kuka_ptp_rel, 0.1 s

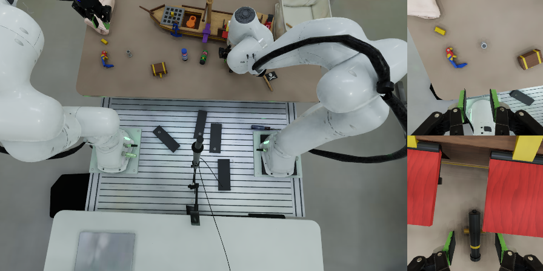R joints 38 -8 -4 -148 -11 146 46, 390 -157 34, 17 -1 -99, -3 -100 0, 62. L joints 1 -30 -4 -133 -2 101 8, 388 380 252, 0 0 -100, -17 -99 0, 38. Camera -240 -26 1003, 25 0 -97, 3 -100 1

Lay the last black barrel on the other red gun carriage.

R: PTP_REL {A1 -0.03, A2 0.71, A3 -0.15, A4 -0.16, A5 0.01, A6 1.00, A7 -0.03}
R: GRIP(61.7)
